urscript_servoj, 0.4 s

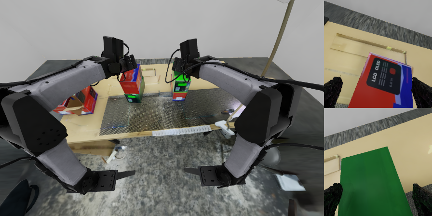R joints 21 116 102 -23 23 28, 558 -171 215, 82 -11 -56, -25 -95 -17, 94. L joints -19 115 101 -19 -21 -26, 568 180 231, 85 8 -51, 20 -96 20, 94. Camera 47 -14 566, 53 -3 -85, -4 -100 1
servoj([0.3586, 2.0305, 1.7788, -0.3944, 0.4008, 0.4951]) # right
rq_move(0) # right
servoj([-0.3299, 2.0043, 1.7645, -0.3343, -0.3602, -0.4575]) # left
rq_move(0) # left

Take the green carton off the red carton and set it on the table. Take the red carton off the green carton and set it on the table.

servoj([0.3587, 2.0595, 1.8309, -0.3659, 0.4320, 0.5153]) # right
servoj([-0.3325, 2.0111, 1.7671, -0.3313, -0.3600, -0.4622]) # left
